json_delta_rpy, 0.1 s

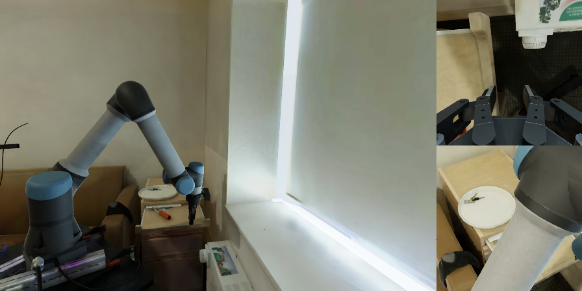R 550 -99 19, 3 15 -99, -67 -73 -13, 38. Camera -208 -836 540, 79 60 -13, 60 -80 2

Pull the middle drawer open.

{"arm": {"position": {"x": -28.2, "y": -4.5, "z": -10.6}, "rotation": {"roll": 0.7, "pitch": -0.9, "yaw": 0.1}}}
